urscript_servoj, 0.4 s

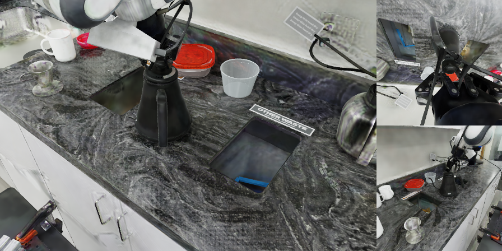R joints 3 -15 1 -147 12 156 -19, 527 48 199, 41 10 -91, -22 98 1, 38. Camera 65 -401 560, 59 47 -66, 62 -78 0
servoj([0.0583, -0.2683, 0.0248, -2.5695, 0.2016, 2.7306, -0.3230])
rq_move(144)

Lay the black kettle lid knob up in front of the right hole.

servoj([0.0046, -0.4563, 0.0111, -2.5667, 0.1294, 2.4853, -0.2957])
rq_move(255)
